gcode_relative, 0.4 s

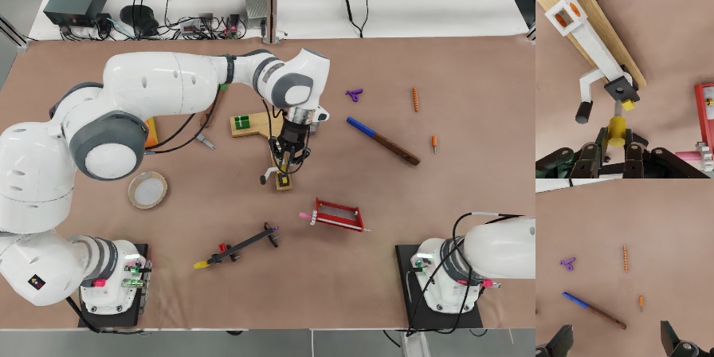R 568 -549 511, 5 -6 -100, -14 -99 5, 85. L 286 -26 142, -47 20 -86, -36 -93 -2, 19. Camera -53 19 934, 35 1 -94, 0 -100 -1

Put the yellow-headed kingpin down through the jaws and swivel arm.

T2 G91 G1 X0.1 Y-0.3 Z0.1 A0.0 B0.0 C0.0 S0.0
